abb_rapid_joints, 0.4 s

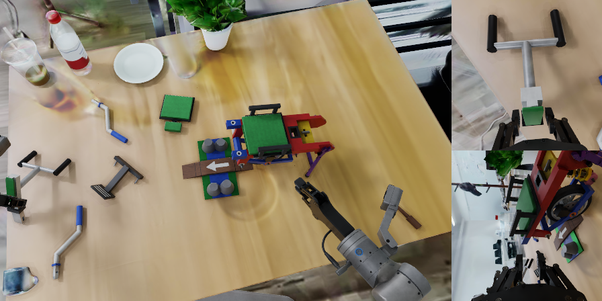R joints -27 34 -10 -120 105 18 -4, 383 -106 186, 75 63 -21, -7 -23 -97, 20. L joints -65 92 95 -86 -74 44 -18, 325 554 67, 24 -4 -97, -14 -99 0, 37. Camera 123 25 878, 43 4 -90, 10 -100 0
T_ROB_R: MoveAbsJ [-27.2,33.6,-9.8,-120.3,104.9,18.3,-4.3], vmax, fine, tool0;
T_ROB_R: g_MoveTo 19.7;
T_ROB_L: MoveAbsJ [-64.9,92.4,95.3,-86.3,-74.2,44.1,-17.5], vmax, fine, tool0;
T_ROB_L: g_MoveTo 37.4;

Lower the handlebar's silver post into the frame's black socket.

T_ROB_R: g_MoveTo 20.3;
T_ROB_L: MoveAbsJ [-64.6,92.0,95.6,-85.9,-74.9,43.5,-16.7], vmax, fine, tool0;
T_ROB_L: g_MoveTo 0.0;
